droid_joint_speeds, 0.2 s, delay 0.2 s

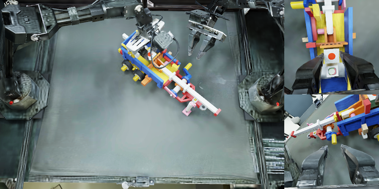R joints -58 15 28 52 90 -113, 130 -187 121, -78 43 -46, 61 68 -40, 29. L joints 21 24 -15 -19 72 67, 123 -22 134, -24 -24 -94, -73 68 2, 36. Camera -362 5 993, 35 0 -93, 1 -100 0

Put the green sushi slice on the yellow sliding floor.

[0.00, 0.00, 0.00, 0.00, 0.00, 0.00, 0.50, -0.01, 0.01, 0.03, 0.00, -0.05, 0.01, 1.00]
